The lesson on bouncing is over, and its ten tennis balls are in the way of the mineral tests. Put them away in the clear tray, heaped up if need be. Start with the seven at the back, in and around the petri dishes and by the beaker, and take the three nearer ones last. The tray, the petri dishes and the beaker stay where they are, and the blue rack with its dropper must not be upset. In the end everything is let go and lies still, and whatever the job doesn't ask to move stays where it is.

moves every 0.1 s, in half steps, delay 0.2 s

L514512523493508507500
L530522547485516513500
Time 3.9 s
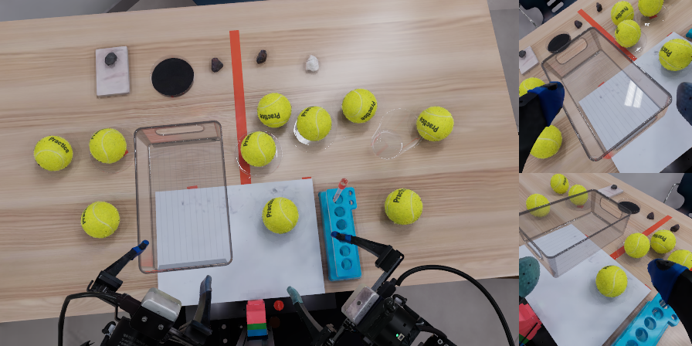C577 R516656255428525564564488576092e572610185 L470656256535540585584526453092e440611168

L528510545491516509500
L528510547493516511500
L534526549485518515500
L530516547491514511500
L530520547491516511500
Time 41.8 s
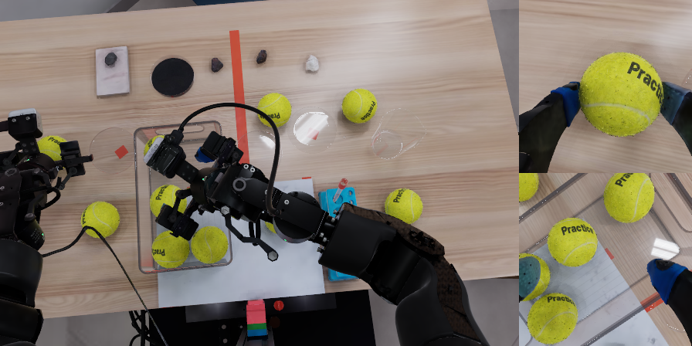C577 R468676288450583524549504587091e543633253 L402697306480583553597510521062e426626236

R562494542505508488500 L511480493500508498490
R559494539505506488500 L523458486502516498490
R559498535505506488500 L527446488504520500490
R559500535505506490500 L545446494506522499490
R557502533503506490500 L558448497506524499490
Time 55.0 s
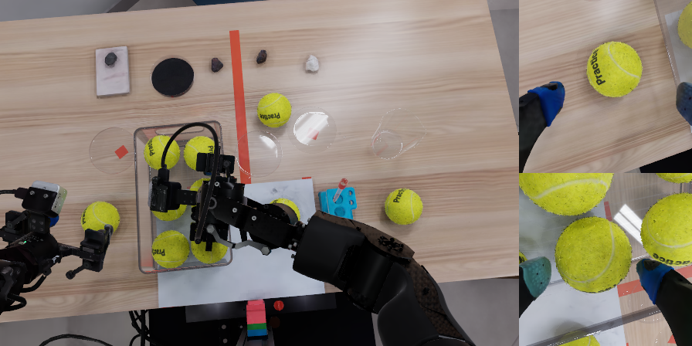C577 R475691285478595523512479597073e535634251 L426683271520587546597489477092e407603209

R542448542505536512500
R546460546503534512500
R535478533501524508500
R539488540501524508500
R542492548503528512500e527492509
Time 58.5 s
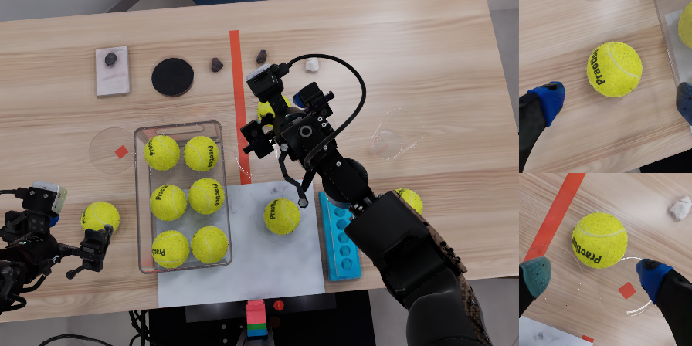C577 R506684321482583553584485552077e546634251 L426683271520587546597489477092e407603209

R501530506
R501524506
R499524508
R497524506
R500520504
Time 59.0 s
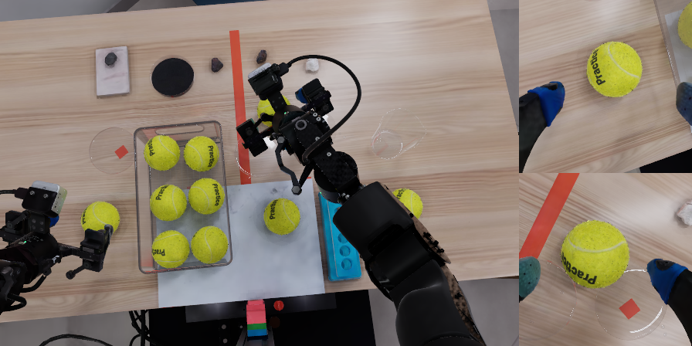C577 R505691325482583553585486550091e542632254 L426683271520587546597489477092e407603209

R498518504
R498516504
R500516504
R500516504
R500512502
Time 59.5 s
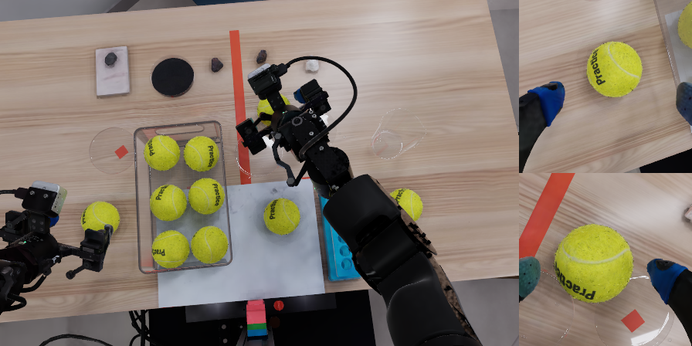C577 R505695327482583553585486550091e537631256 L426683271520587546597489477092e407603209

R498506498
hold
hold
hold
hold
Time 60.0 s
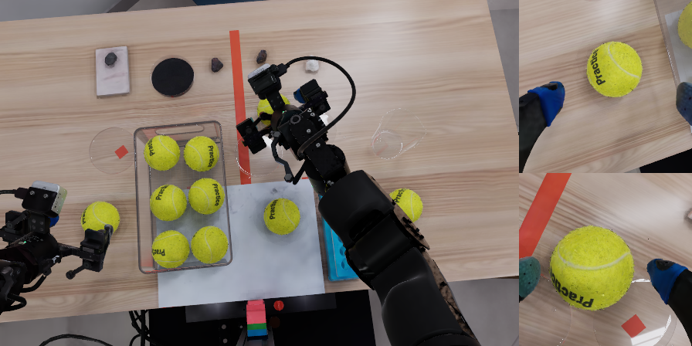C577 R505697327483583553585486550091e535630258 L426683271520587546597489477092e407603209

hold
hold
hold
R500502500500500500460
R500502500500500500460
R500500500500500500470
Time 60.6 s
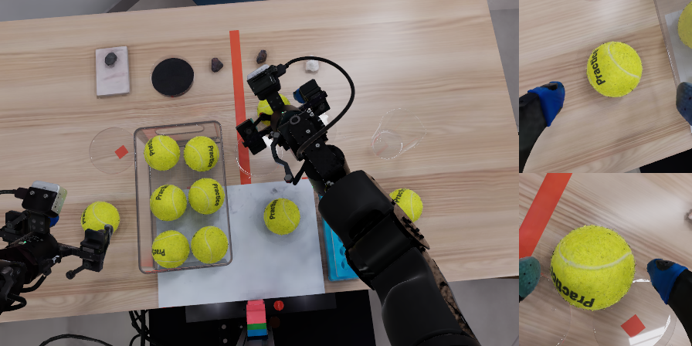C577 R505697327483583553585485551085e535630258 L426683271520587546597489477092e407603209

R500498502500500500486
R502500500500500500486
R502500500500500500486
R495472484498488500490
R489446465494474499490
R472428451498466500490
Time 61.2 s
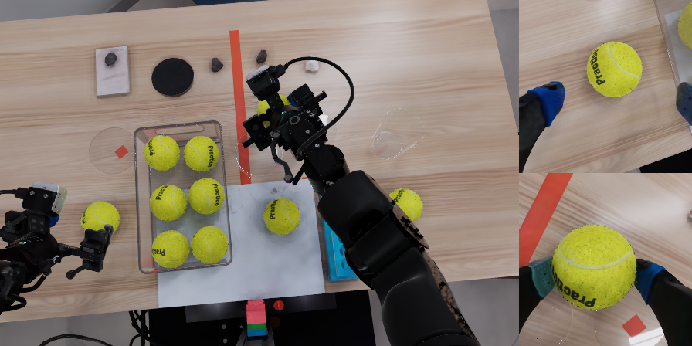C577 R504696326482584552584486553062e536630257 L426683271520587546597489477092e407603209

R461424440498464500490
R452430431498462500490
R456436432500462500490
R460454434498464498490
R461466438496468498490
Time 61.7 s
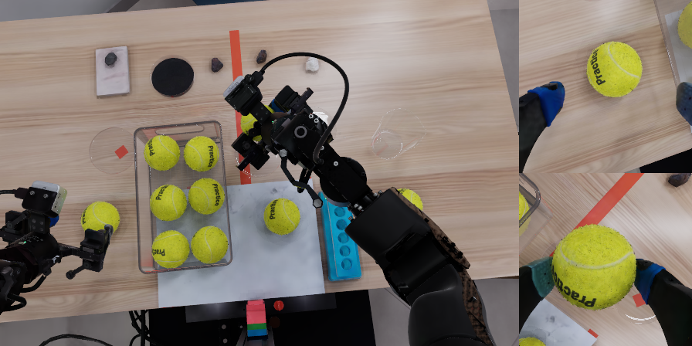C577 R497680313470586542565486575062e548633252 L426683271520587546597489477092e407603209

R470476451496476500490
R468486451496478500490
R463494442494474497490
R463498444494476497490
R459504446494476499490
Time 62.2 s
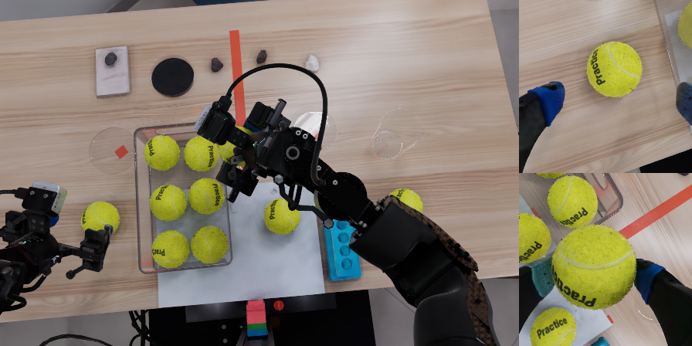C577 R488673300463587531544487589062e550633251 L426683271520587546597489477092e407603209

R455512444492474501490
R457516444492476501490
R459524446492478499490
R459534446492476499490
R459534448494476501490
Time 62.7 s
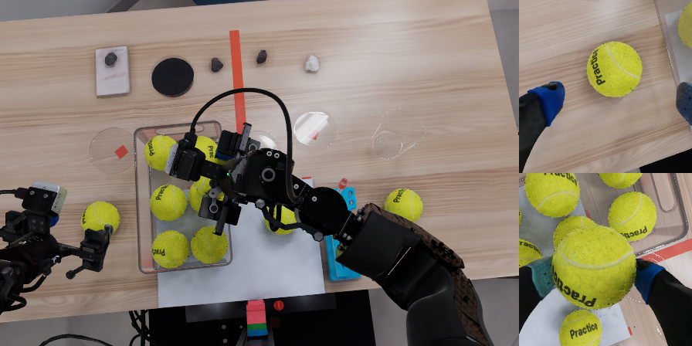C577 R479675288458589519524491597062e546634251 L426683271520587546597489477092e407603209

R464536455496478502490
R470536459496480500490
R475534464496482500490
R479526470496486502490
R488518481498490500490
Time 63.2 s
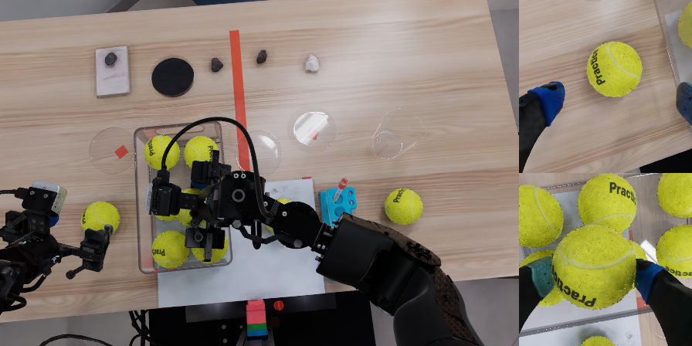C577 R470683277456589507504494600062e541635250 L426683271520587546597489477092e407603209

R491518487498494500490
R493518491
R495518493498498502490
R497518492e497496506
R497518492498498500490e497496506
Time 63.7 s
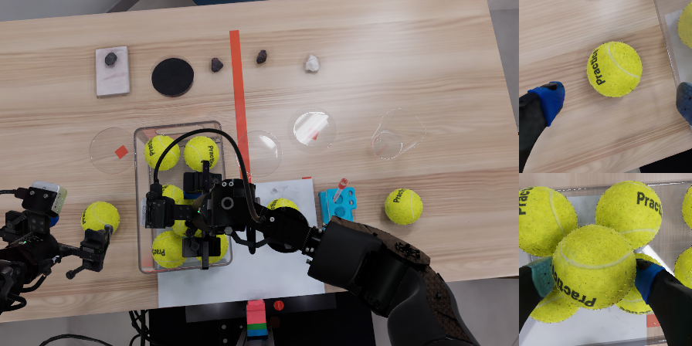C577 R467688274455589503498495600062e539635250 L426683271520587546597489477092e407603209

R498516496500498500490
R500516496500498498490
R500512496
R501508494
R502504496
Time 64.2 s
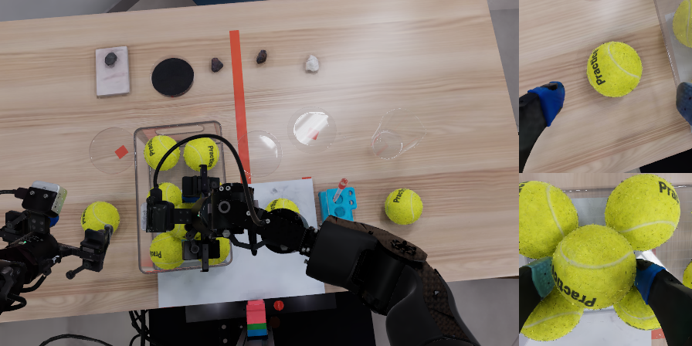C577 R466691273454589503496495600062e538635250 L426683271520587546597489477092e407603209

R502504496
R502504496
R502504496
R502504496
R502504496
R502502496
R502502496
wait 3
R500502498498500500514 L503526506
R500502498498500500511 L507554515
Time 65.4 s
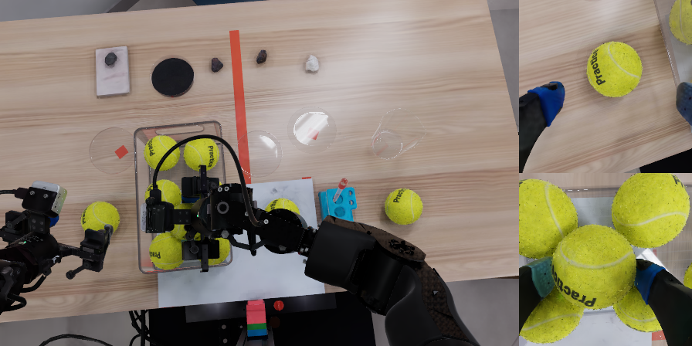C577 R466692273455589503496495600062e538635250 L426683271520587546597489477092e407604209

R504470498498500500508 L509558515498500498500
R504440504 L503544512
R496432504501500508500 L499530512
R495458510503500506500 L499516506
R501466516 L500510504
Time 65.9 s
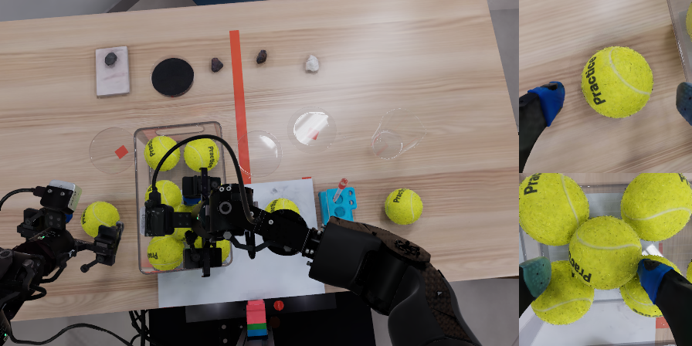C577 R468687270457590500494498600073e539635250 L427693274521587545597488478092e411614210

R503464514 L500508504
R499460516504504504500 L502510504
R499466516504504504500 L502508504
R501472514 L502506504
R501474514 L502504502
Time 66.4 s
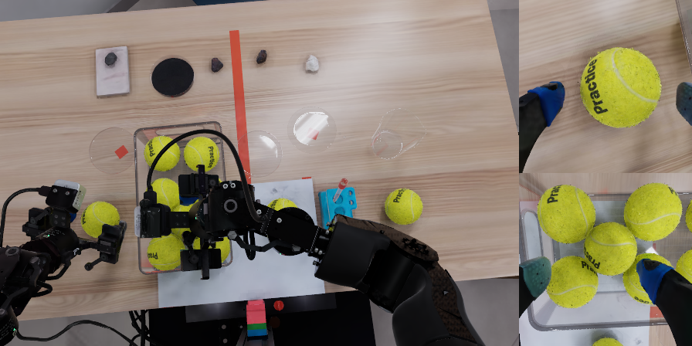C577 R468680269456590499493498600073e541635251 L427696274521587545597488478092e412617211

R499476514 L500504502
R499476516 L502504504
R501476516e507490517 L502504504
R501480516e507488517 L502502504
R501488514
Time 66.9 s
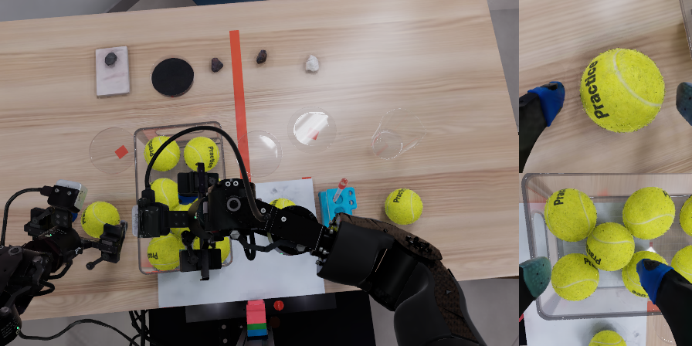C577 R468675269456590499494498600073e542634251 L427697275521587545597488478092e413618212

R499494510
R499494510
R499494510
R499496508
R497496506
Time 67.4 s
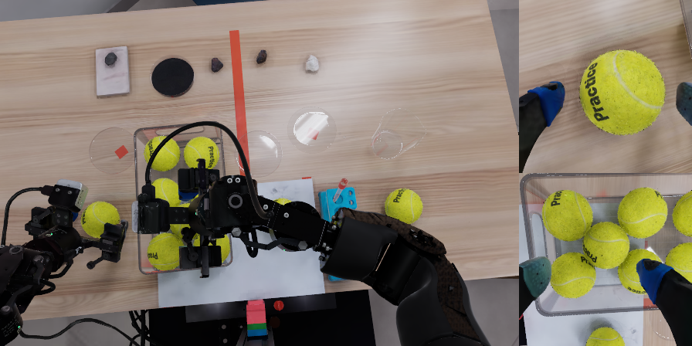C577 R468674270455589500494497600073e542633253 L427698275521587545597488478092e413618212

R498498504
hold
hold
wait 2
R526486504502508500519 L500500500500500498460
R554472507506516503519 L500500500500500498460
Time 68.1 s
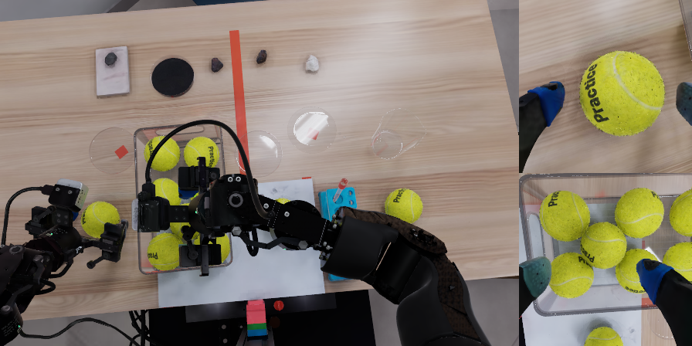C577 R468674271455589501495496600073e543633253 L427698275521587545597489478092e413618212

R558472505506516503511 L498500500500500500470
R558476505506514503500 L500500500500500500487
R561474510508514503500 L500500500500500500487
R571474514508516501500 L500500500500500500487
R569474514506516503500
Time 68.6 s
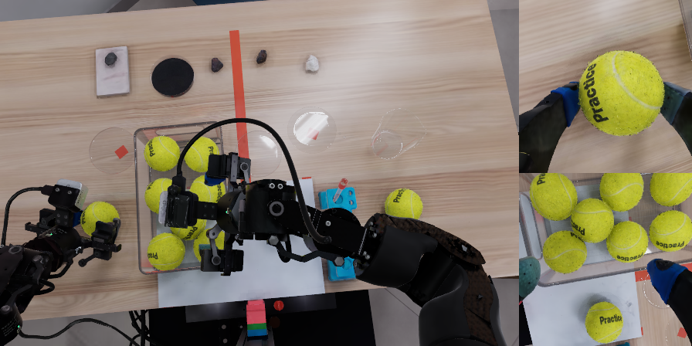C577 R480668274453588511507491599091e554632250 L427698275521587545597488477062e413618212

R569476516506518503500
R567478516506518503500
R567480514504516504500
R569482518504516504500
R571484518502518502500
